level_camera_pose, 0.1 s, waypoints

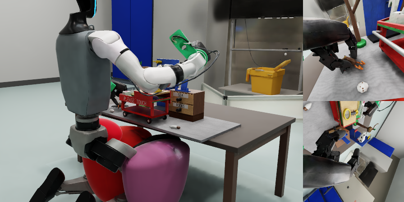R 115 62 1127, -52 41 75, 35 -70 62, 59, tips -1 50 135, -3 119 128, -42 41 60. L -160 314 1416, 3 100 -2, -100 3 -9, 16, tips 6 -75 127, 2 -100 124, -42 -40 59. Camera 352, 0 20 98, 100 0 0
R529516532448541575535430562059t500500500i500500500m500500500 L460578604503600498400503491016t500500500i500500500m500500500

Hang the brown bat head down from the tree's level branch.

R529516532449542575535431563065t500501500i501498500 L462571604514599494403512479000
